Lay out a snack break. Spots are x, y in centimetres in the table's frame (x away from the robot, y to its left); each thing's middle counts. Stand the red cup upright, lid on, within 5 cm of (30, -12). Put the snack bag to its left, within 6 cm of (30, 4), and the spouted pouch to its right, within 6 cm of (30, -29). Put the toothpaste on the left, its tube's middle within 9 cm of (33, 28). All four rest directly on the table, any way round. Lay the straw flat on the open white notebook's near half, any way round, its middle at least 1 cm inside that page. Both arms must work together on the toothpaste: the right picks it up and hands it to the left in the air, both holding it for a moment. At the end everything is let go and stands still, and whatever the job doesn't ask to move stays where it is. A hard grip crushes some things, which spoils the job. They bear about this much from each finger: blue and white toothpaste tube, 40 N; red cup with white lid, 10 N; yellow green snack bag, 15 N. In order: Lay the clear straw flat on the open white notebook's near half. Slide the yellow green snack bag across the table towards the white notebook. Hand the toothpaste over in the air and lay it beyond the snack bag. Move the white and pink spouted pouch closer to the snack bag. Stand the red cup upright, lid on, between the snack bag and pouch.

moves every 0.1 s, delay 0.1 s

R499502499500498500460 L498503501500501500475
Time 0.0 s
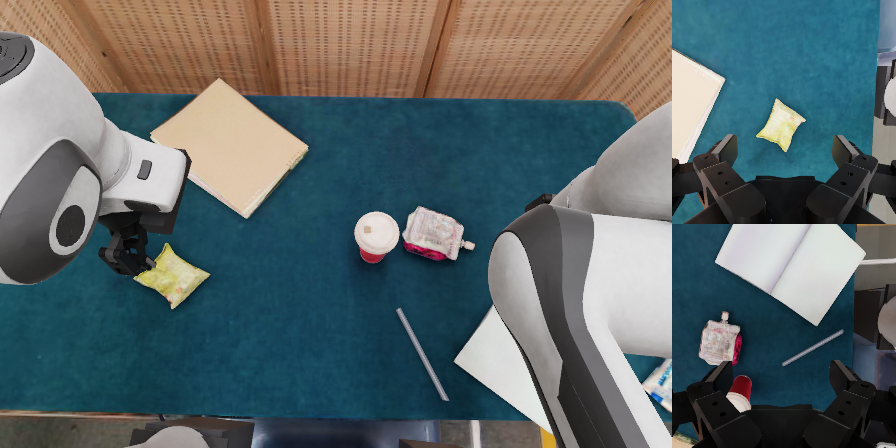C567 R562642291499600499490499401085e550556174 L437642305499600499489499401085e426556188

R498504499500496500460 L497506502500502500475
R496511497499490501460 L491515505500505499478
R493518495498484501460 L486524507499508499487
R490526493498478502469 L480536509498511499500
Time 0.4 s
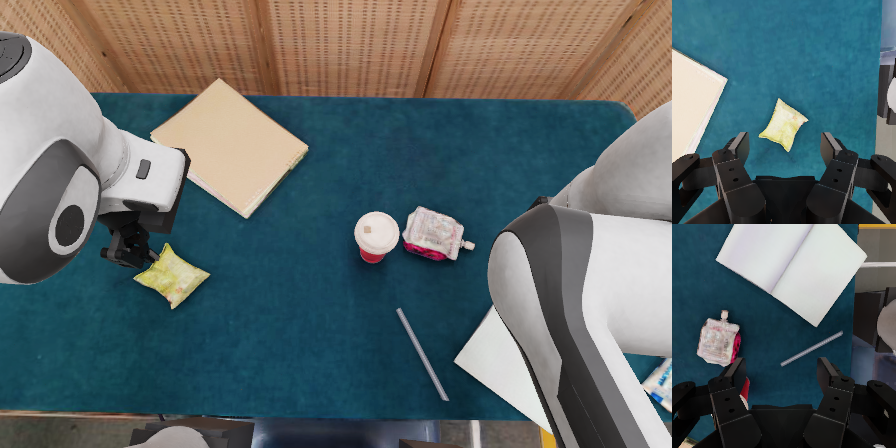C567 R562643291498600499495498400058e550556175 L436642306499600501487501401062e425555188

R488532492498474502478 L477544510498513499500
R488535492498472503487 L475548511498514499500
R489535491498471502500 L475548511498514499500
R490535491498471502500 L475548511497514500500
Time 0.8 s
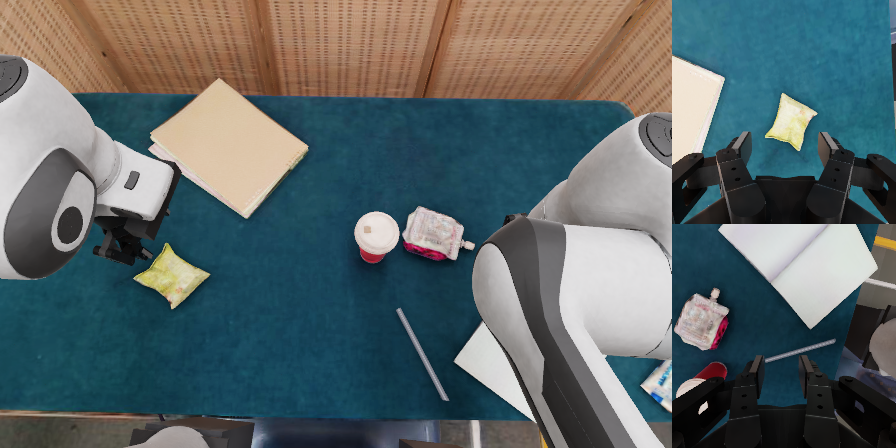C567 R558650290496600495519496402032e553555177 L430652309501600501475501403060e424553195

R490534491498471502500 L475547511497514500500
R490534491498471502500 L475547512498515500500
R490534491498471502500 L475547512498515499500
R490534491498470501500 L474548511498515499500
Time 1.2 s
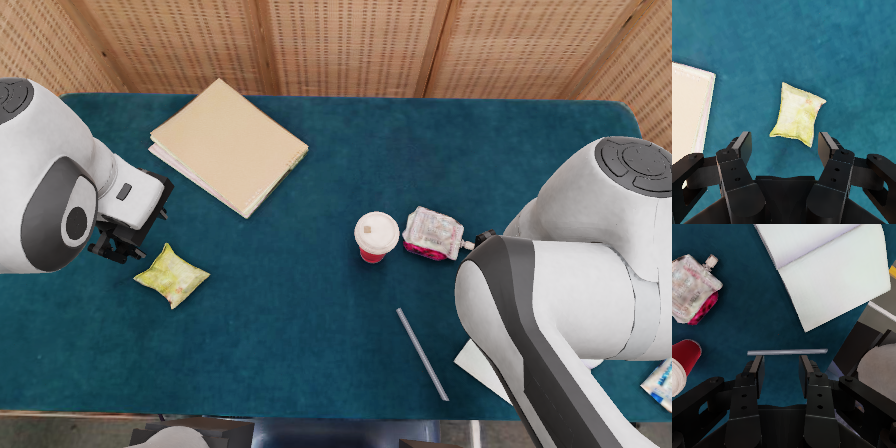C567 R555659287496599491546494411032e557554181 L423664313502600500463501407060e423550206

R490534491498470501500 L474548511497515499500
R490534491498470502500 L475548511497515500500
R490534491497470502500 L476547512497515500500
R490534491497471502500 L477547514497515499500
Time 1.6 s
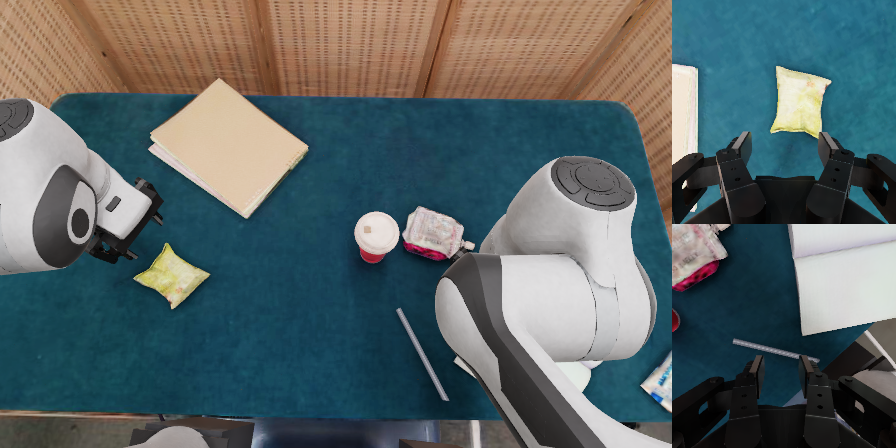C567 R551668285497599487570493429032e559552186 L416676316503600499450501413060e423548219

R490534491498471502500 L478546517497515499500
R490535491498470502500 L478546518498514498500
R490535490498470502500 L478547519498514498500
R490534490497470502500 L479546517497514499500
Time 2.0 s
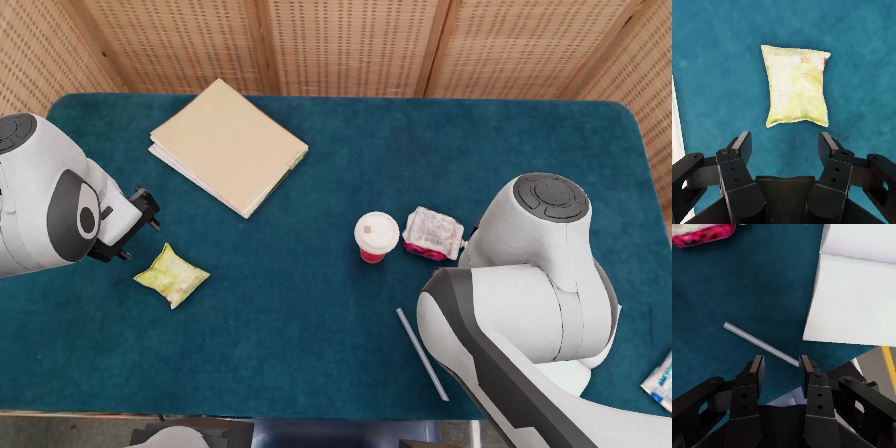C567 R548677283498599484587493452032e560550194 L409688319504600498438501421060e423549234

R490534490497471502500 L480544516497513499500
R491534491497471502500 L484536514498510500500
R491534491498470502500 L487529512498508500500
R491534491498470502500 L491519508498505500500
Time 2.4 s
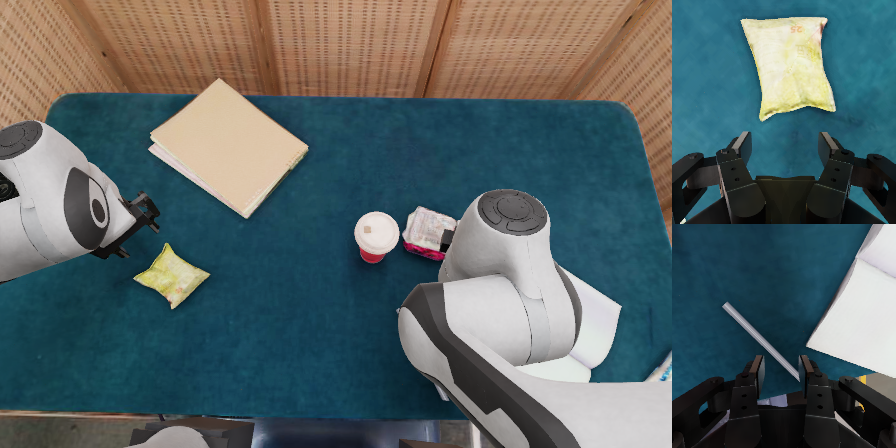C567 R544687280502598480598495482032e559548204 L403699323504600496429500430060e424552248

R491534490497470502500 L495512505499503500500
R491534490497471502500 L497507504
R492532491497473501500 L498505502
R495525493498479501500 L499505501
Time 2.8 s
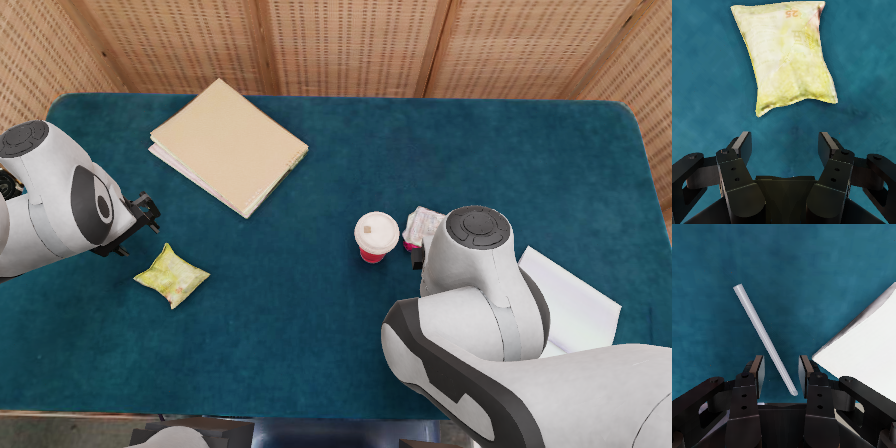C567 R541695278505598479600497507032e557548212 L402701324504600495427499431060e425553252

R496522494498481501500 L499505501
R497518495499483501500 L499505501
R497516496499485501500 L499505501
R497514496499487501500 L499505501
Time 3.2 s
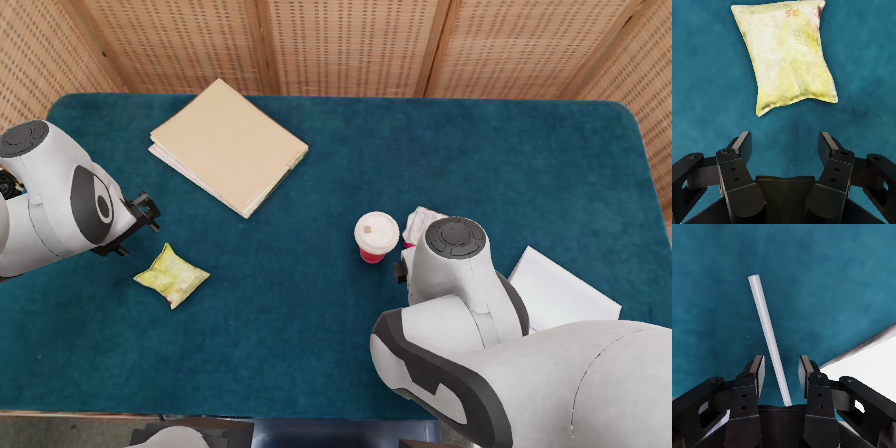C567 R540701277507597478597498525032e554548220 L402701324504600495427499431060e425553252

R498512496500490500500 L499505501
R498511497500490500500 L499505500
R498511497500490501500 L499504500
R497511496500490501500 L499503500
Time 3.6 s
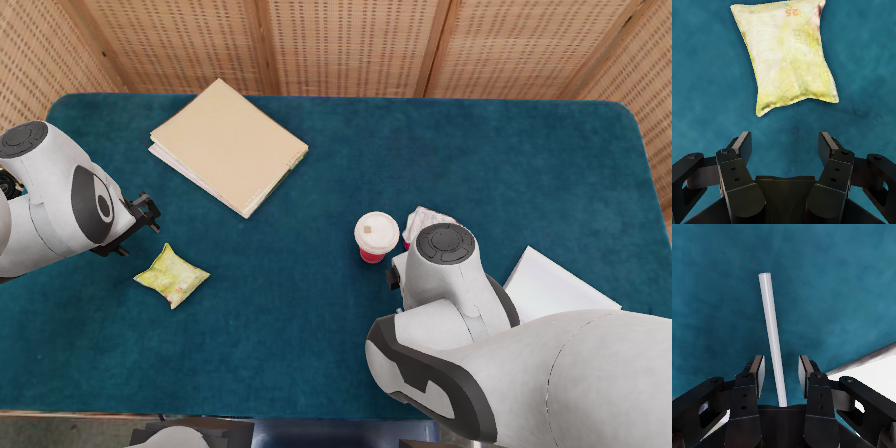C567 R539704276509597478594499534032e552549224 L402701324504600495427500432060e425554253

R498509496500492500500
R498507496500494500500
R499505497500495500500
R499503498500496500500
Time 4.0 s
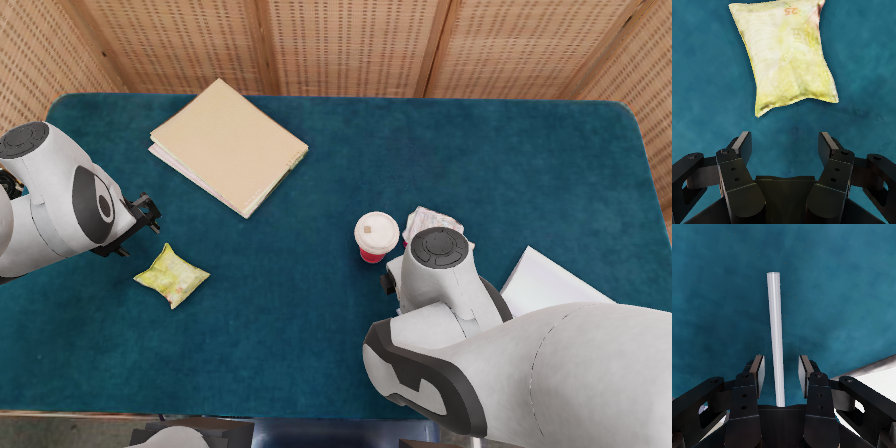C567 R538706276510597478592500540032e551549226 L402702324504600495427500432060e425554254

R499502498500497500500
R499502498
R499502499
R499502499
R499502499
R499502499
R499502499
R499502499
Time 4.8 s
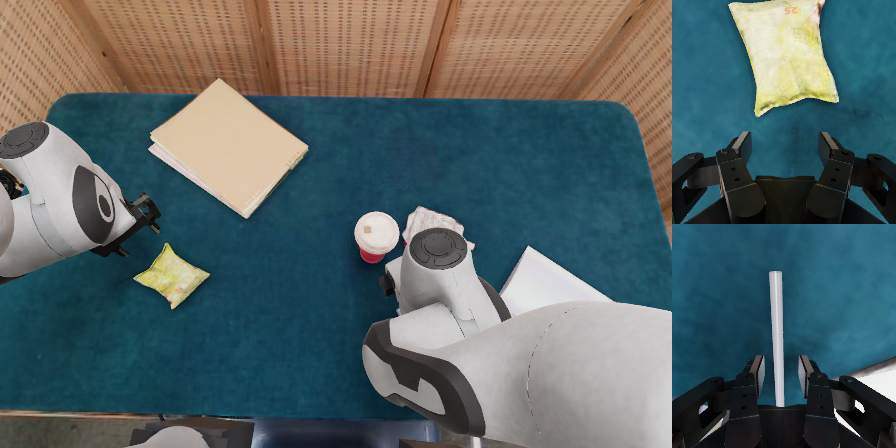C567 R538706276510597477591500541032e550549226 L402702324504600495427500432060e425554254

hold
hold
hold
hold
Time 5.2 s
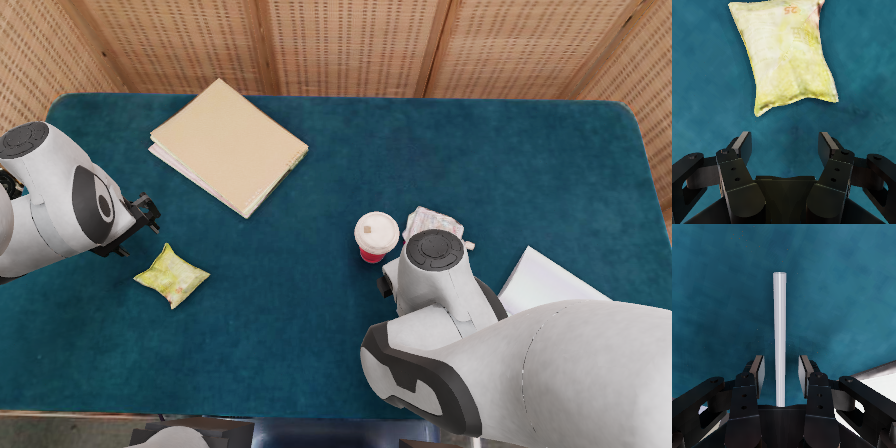C567 R538707275511597478590500543032e550549227 L402702324504600495427500432060e425554254

hold
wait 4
R499502498
R498505498
R498506498
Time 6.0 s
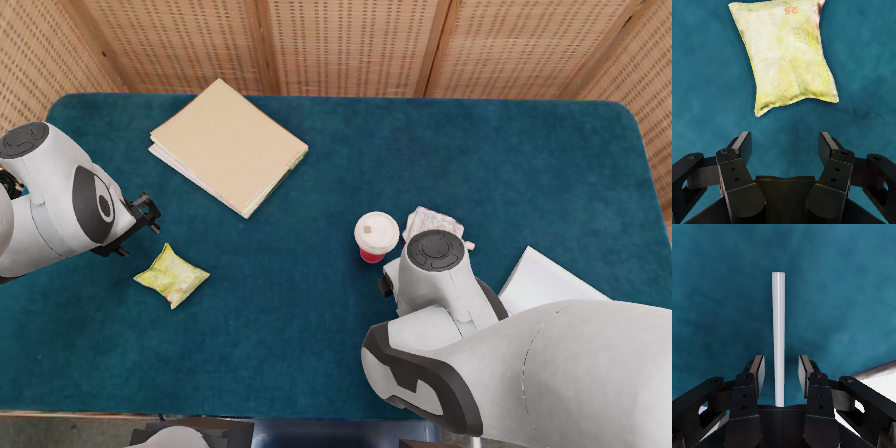C567 R538707275510597478590500543032e550550227 L402702324504600495427500432060e425554254

R498508498
R499510499
R499510499
R499509499
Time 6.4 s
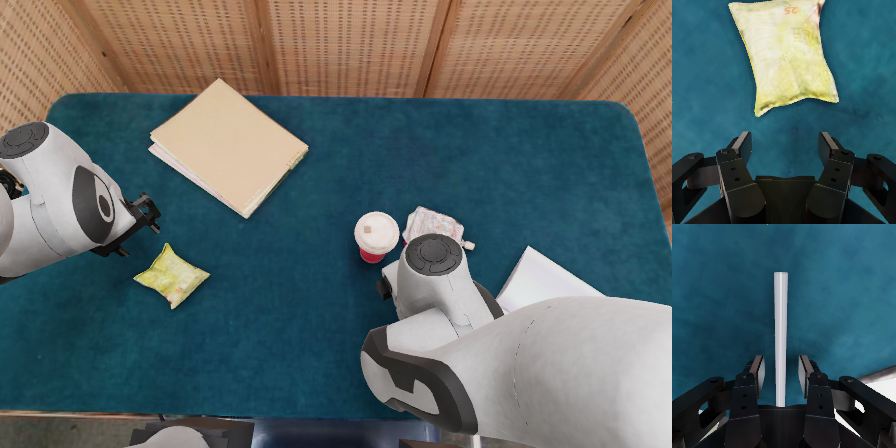C567 R538709275511597479590500543032e549550229 L402702324504600495427500432060e425554254

R498508500
R498508500
R498508500
R497508501
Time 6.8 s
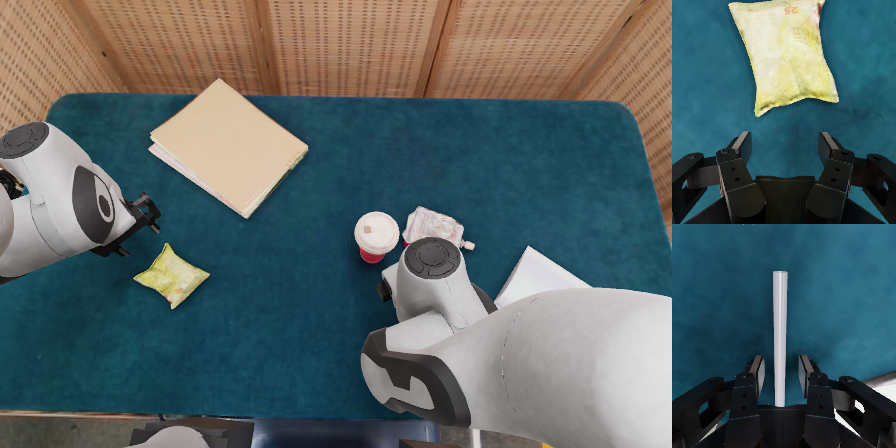C567 R538711275511597479590499543032e548551231 L402702324504600495427500432060e425554254

R497508501
R497508501
R497510501
R500500500500500500500
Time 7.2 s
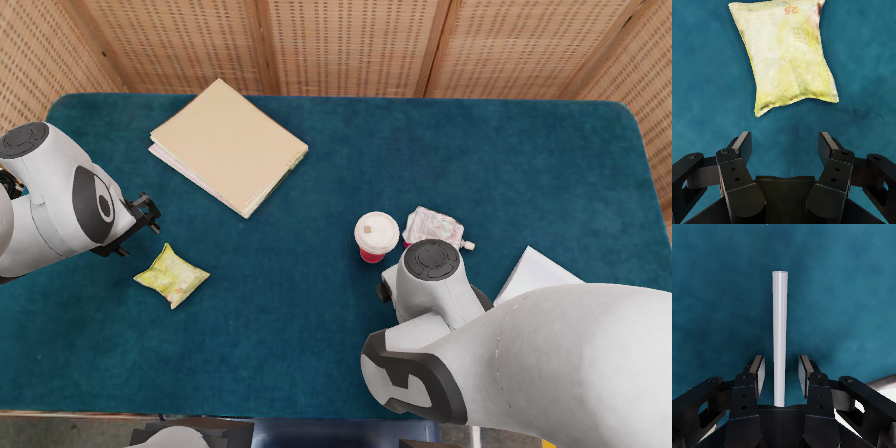C567 R538712275511597479590499544032e547551233 L402702324504600495427500432060e425554254

hold
R500499500
R500498499
hold
R500497499
R500497499
R500497499500500500468
R500497499500500500468
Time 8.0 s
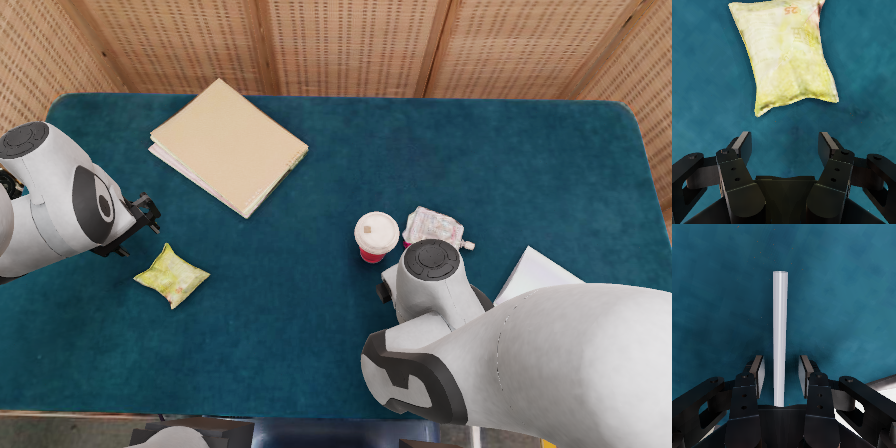C567 R538712275511597479590499544030e547551233 L402702324504600495427500432060e425554254

R501497499500501500472
R502498500500501500481
R502498500500501500490
R502498499500501500491
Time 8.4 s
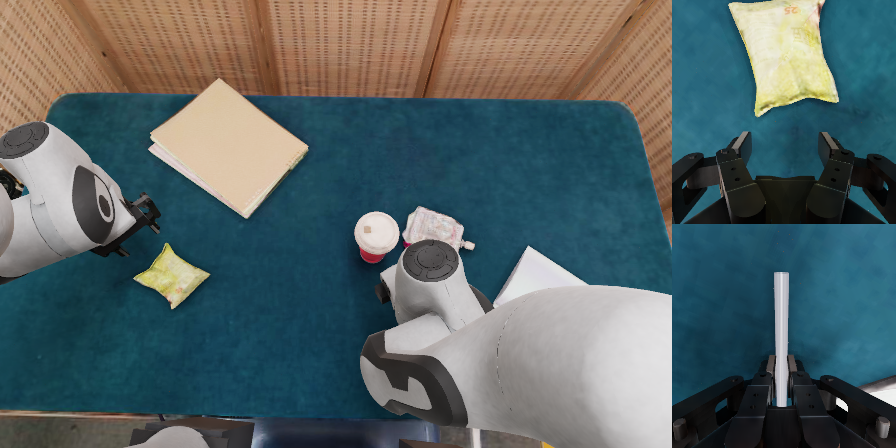C567 R538711275511597479589499545009e547551232 L402702324504600495427500432060e425554254

R502498499500501500491
R502498499500501500491
R501498499
R501498499
R501498499
R501498499
R501493499
R501487499
R501475499
R502465499
R502465499
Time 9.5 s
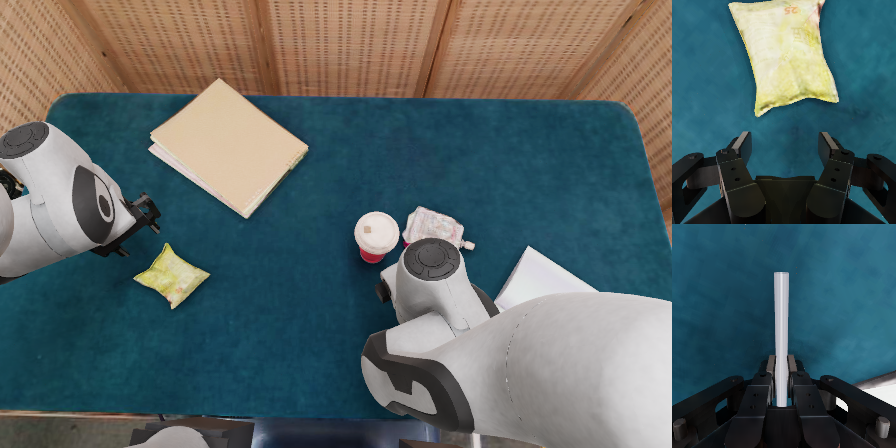C567 R538709275511597479589499545009e549550229 L402702324504600495427500432060e425554254

R501468498
R502478497
R502487496
R503493496
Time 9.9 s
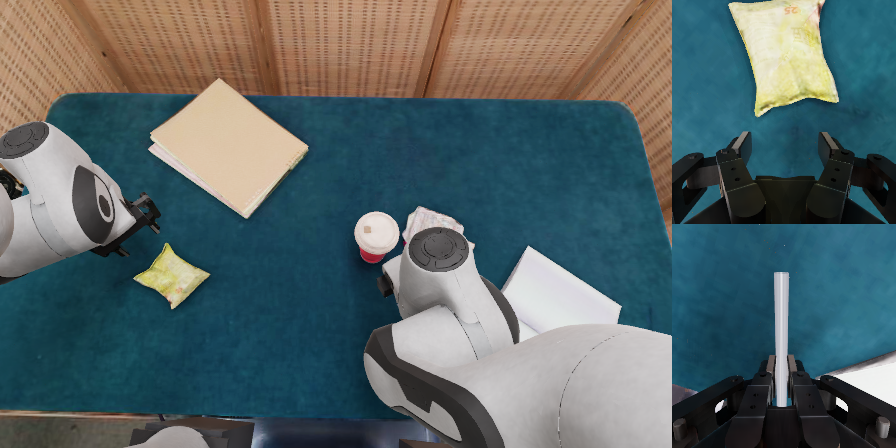C567 R538701276510597480589500545009e554548220 L402702324504600495427500432060e425554254

R503496496
R503497497498502498491
R503497497498502498491
R502497499
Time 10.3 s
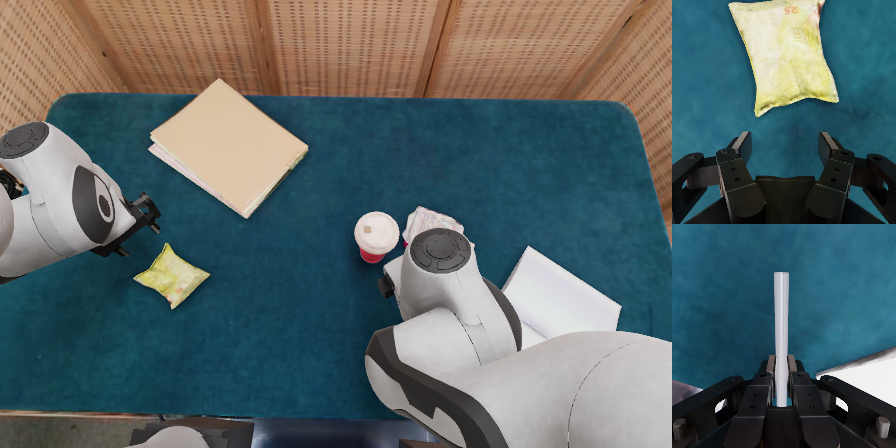C567 R538701275510597479589500545009e554548218 L402702324504600495427500432060e425554254

R501497500
R501497501
R501497501
R501497501
R501497501
R501497501
R501497501
R500497502
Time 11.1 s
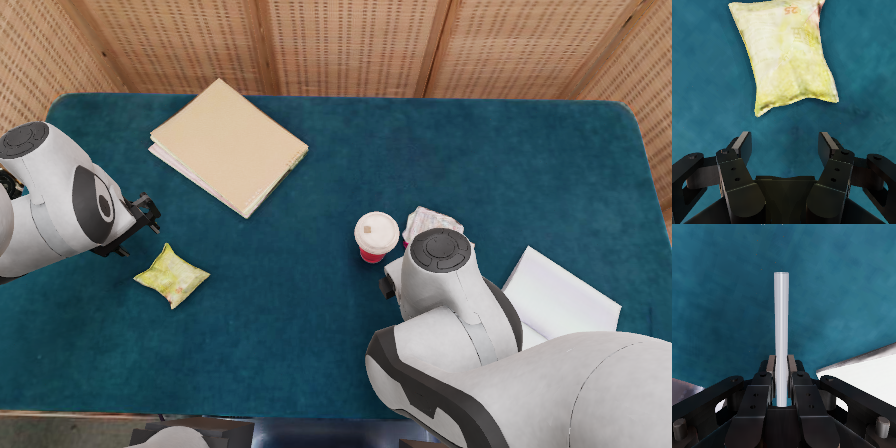C567 R539700274511597478590500544009e555548218 L402702324504600495427500432060e425554254

R499498502
R499498502
R499499502
R499499502
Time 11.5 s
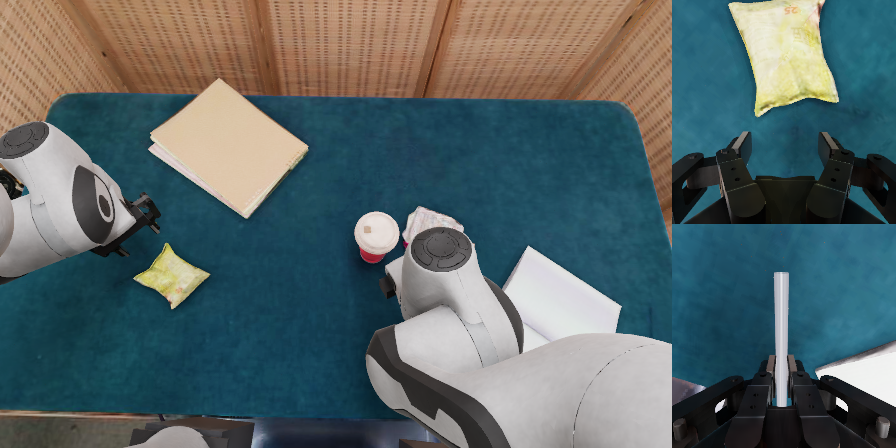C567 R539700274511597478590499544009e555548217 L402702324504600495427500432060e425554254

R499499502
R499499502
R499499502
hold
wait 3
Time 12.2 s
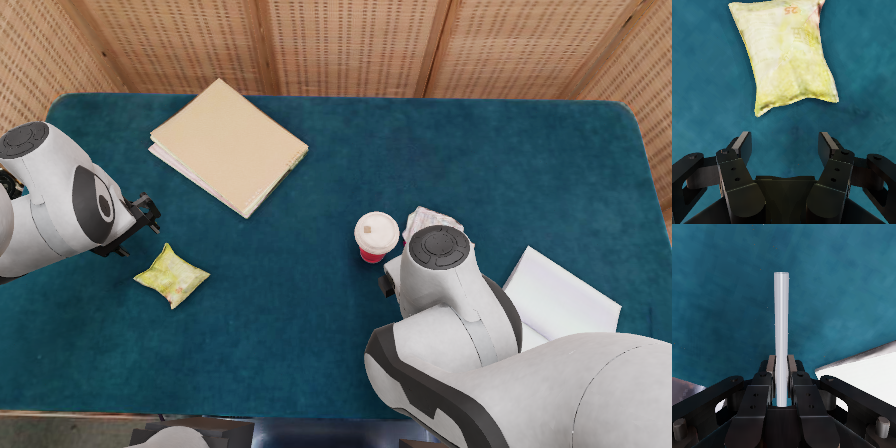C567 R538700275511597479590499544009e555548217 L402702324504600495427500432060e425554254

hold
R506501499500501500491 L499503500
R512502498500502500491 L499506500
R527502497500505500491 L498512500
R538502495500507501491 L497517499500499500500
R538502493500507501491 L497519499
R541502491500507502491 L496520498
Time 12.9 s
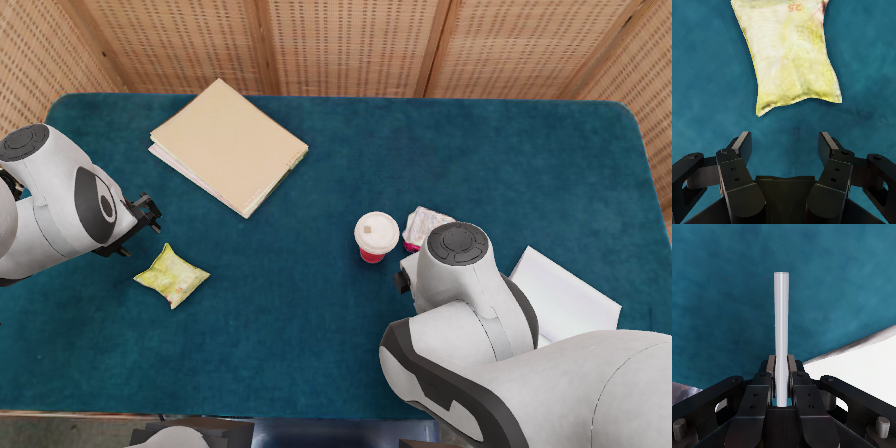C567 R546700275512597478592498539009e556548217 L402704325505600496428501430060e425555255

R541502491501506502491 L497519499
R544502490501507503491 L497518500
R534501491501505503491 L497515501
R534501492501505503491 L497512500
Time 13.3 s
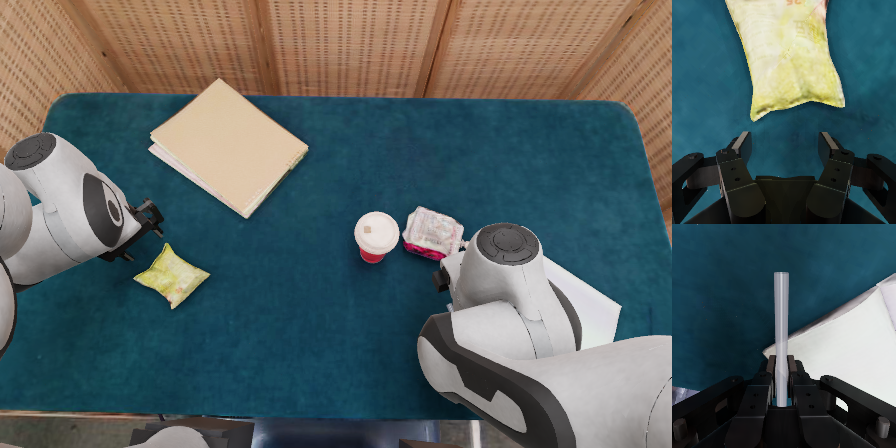C567 R561700273510597476596498529009e559548215 L402708324505600495429500430060e425556259

R536502492502505503491 L498510500
R541502492502506503491 L499508500
R534502494502504503491 L499507500
R535503496502504503491 L503506496
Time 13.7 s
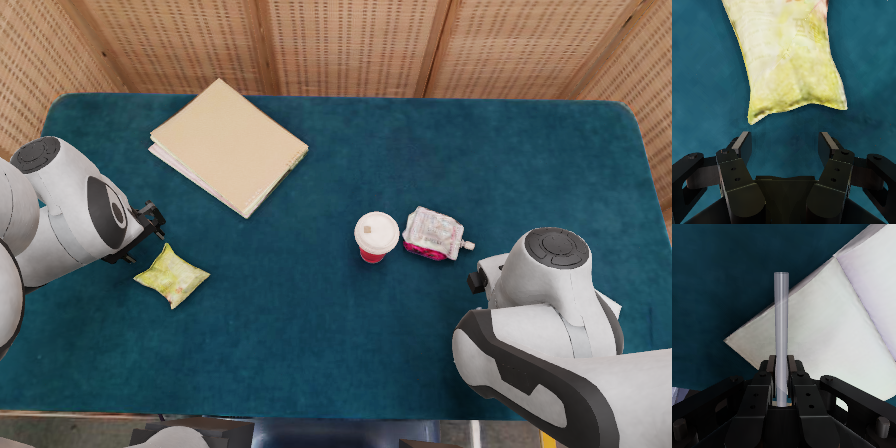C567 R571700271508596475598498522009e561548214 L402710324505600495429500430060e425557260

R537505498502505502491 L507506492
R535506500502504502491 L508505489
R531511500502503502491 L515505480498501499500
R527517501502502501491 L523503472497500498500
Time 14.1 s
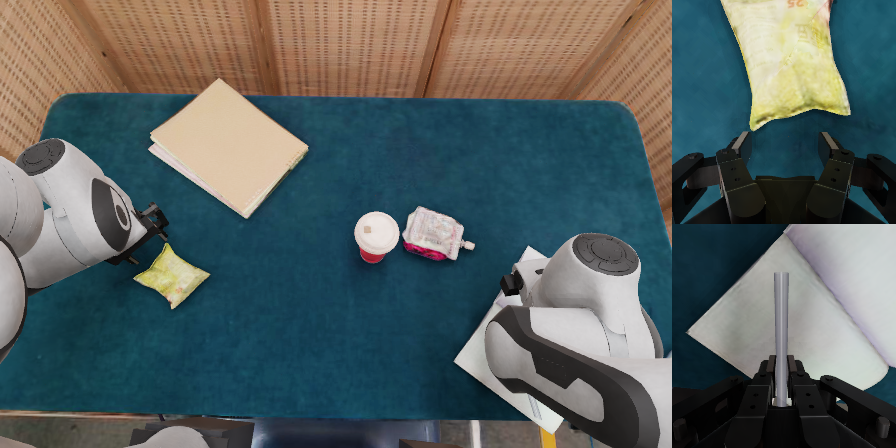C567 R582700270504597475599499515009e562548214 L404711323505600495428500431060e425557261

R518520501 L530501465496500496500
R511521502 L536498461495500495500
R506517502 L530496468497500496500
R504513503 L532494466496499495500
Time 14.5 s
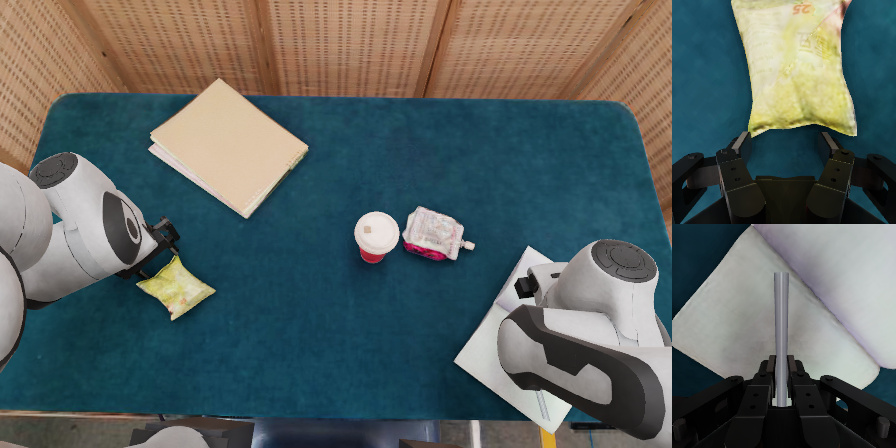C567 R586704269504597475599499512009e563549219 L410712315508599491427499431060e426556259

R503510504 L534493463495499494500
R502507504 L529494468495499495500
R501506504 L532494466495499495500
R501505504 L535494463494499495500
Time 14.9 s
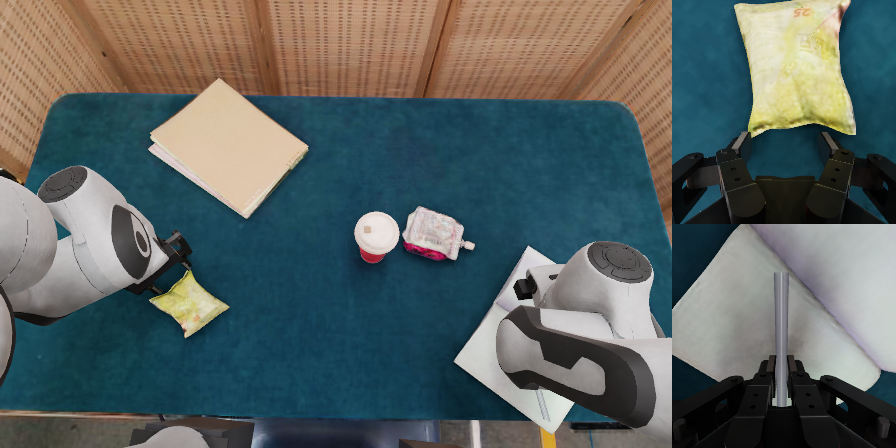C567 R587705269504597475599499512009e563549222 L418712307512598487428500431060e427554255

R500505504 L530494468495499495500
R500505504 L532494466495500495500
R500505504 L534494463495500494500
R500505504 L529494468495500495500
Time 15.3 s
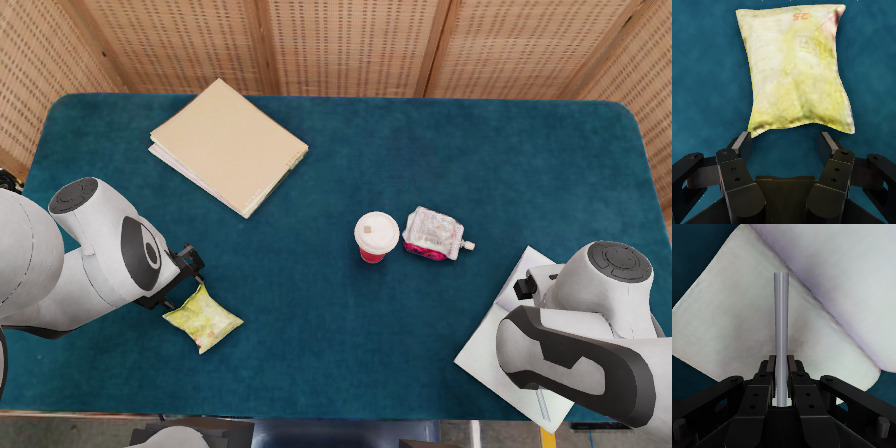C567 R587705269504597475599499512009e563549222 L425712300516597483428500431060e428553252

R500505504502498502517 L531494466495500495500
R500505503501499502517 L533494463495500494500
R500504501500500501516 L528495469496500495500
R499498502500500501508 L528495467496501495500
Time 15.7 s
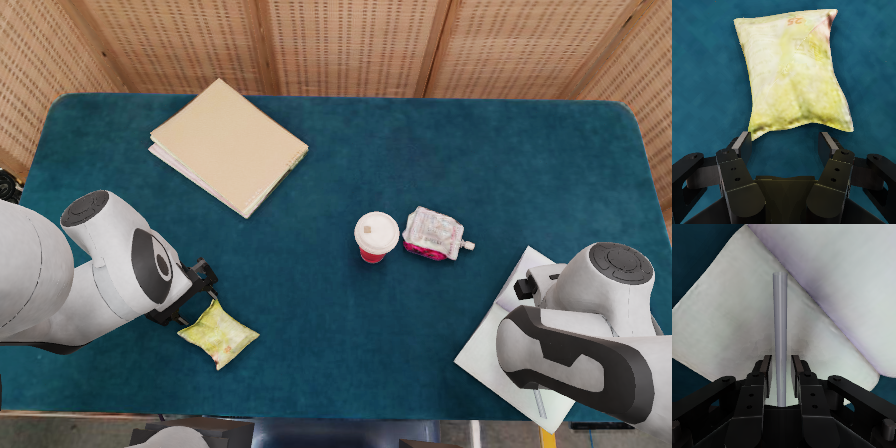C567 R587706269504597476599499514022e563549223 L433712292520595478429499430060e429552249

R499493502 L529495467495501495500
R501482502501501501540 L526491470496501495500
R503470500501502501540 L521487475497502496500
R515462499502506501540 L515476486497501496525
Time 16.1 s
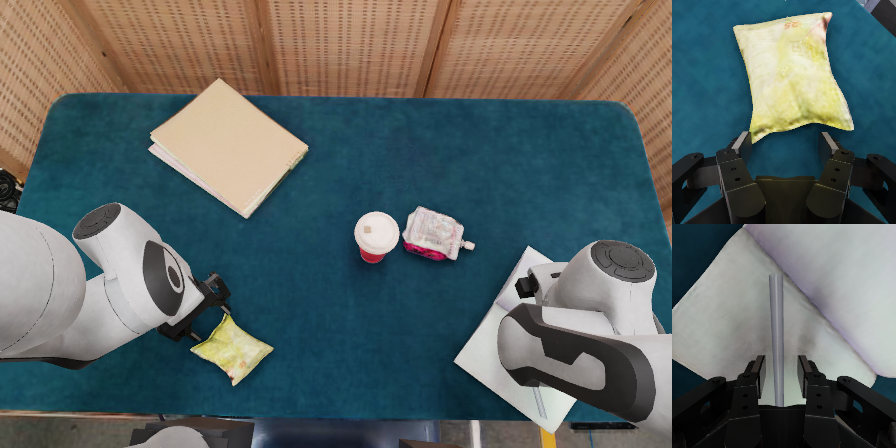C567 R588705270504597476599499514034e563549222 L440712285524594474428499430060e430551245

R527458498504510500534 L511467496497500496525
R539464496505514499525 L515465506496498494522
R545472494505516499517 L518467514495497492514
R542480493504515499508 L518472518494496492506
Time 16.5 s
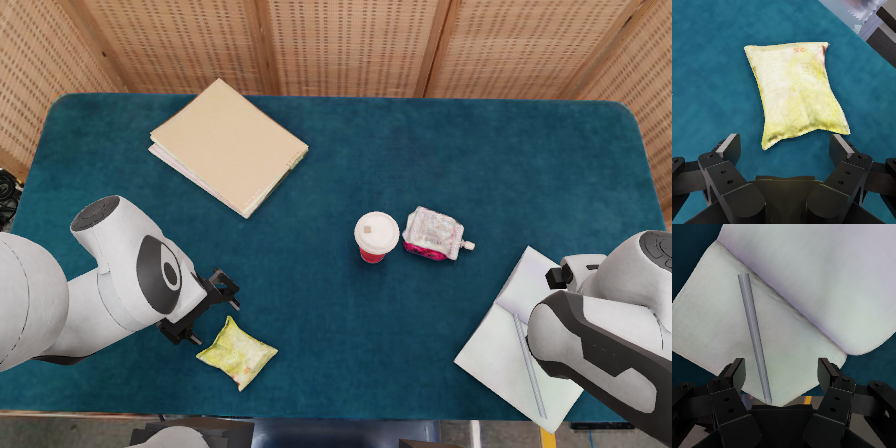C567 R596695271502598479600499503068e564549210 L445705285528592472429501430082e429549239

R541486493503514499500 L523481522492495490500
R540489495502514498500 L529489526490494488500
R541491496502514499500 L534495528488494487500
R530494497501511499500 L526501522489497490500
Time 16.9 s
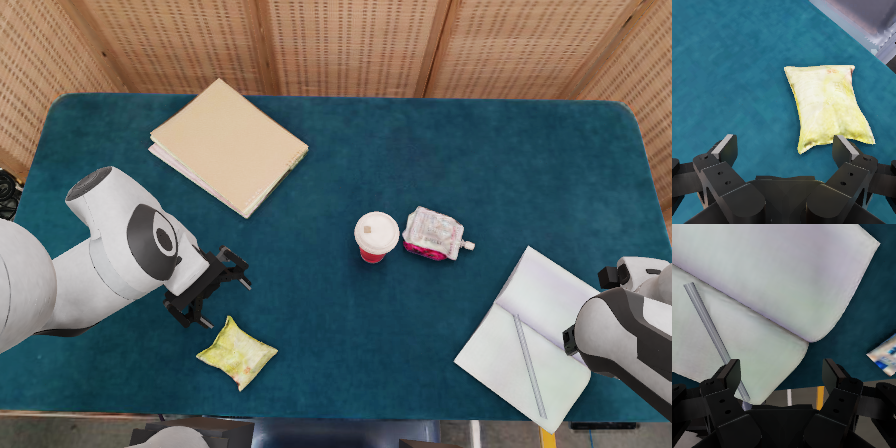C567 R611691270500599484599498486072e565549207 L453697293541586469434504425085e429550240

R531497498501511499500 L527505524489498490500
R532499500502513500500 L531506525489497488500
R537500501503515500500 L537506529488497487500
R532501501502512500500 L530506524490498489500
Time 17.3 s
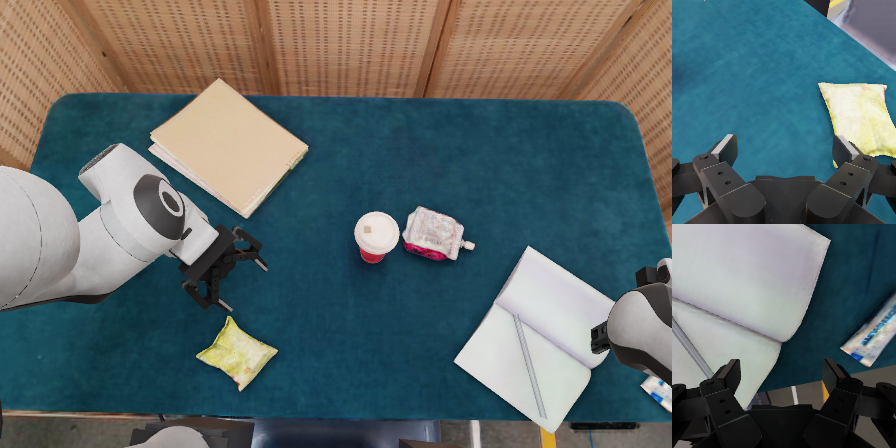C567 R620689270499599487596497474072e566549208 L462696300552578464439505421085e431553250

R535501501502511499500 L530507525490498489500
R536501502503512499500 L532506527490497488500
R541501503503513499500 L536504530489497487500
R534502502503510499500 L528504525491498489500
